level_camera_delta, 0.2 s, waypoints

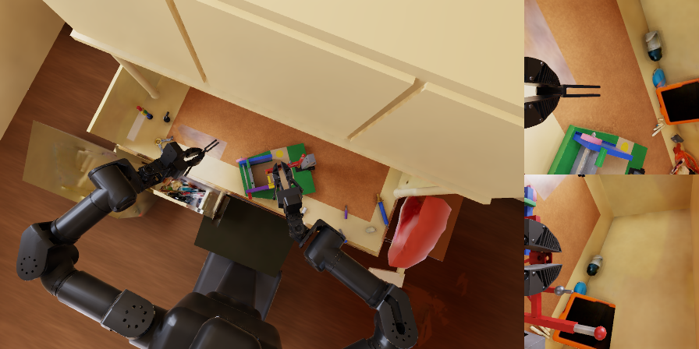R 65 893 131, -23 31 92, 97 -2 25, 14. L -230 955 189, 54 71 45, 63 2 -78, 10. Camera 1126, 0 99 12, 100 0 0

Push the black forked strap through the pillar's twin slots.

R501510502502501502486 L515495496500502500490
